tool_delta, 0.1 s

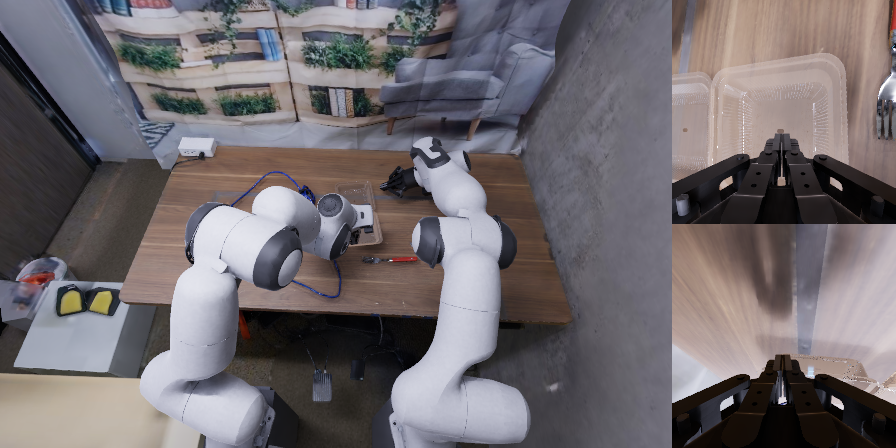R 183 1042 867, -72 66 22, -9 23 -97, 1. L 69 1041 665, 27 90 33, 8 32 -94, 1. Camera 1096, 0 83 55, 100 1 0

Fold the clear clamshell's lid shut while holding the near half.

R505499511503501500499 L501499520502501500499
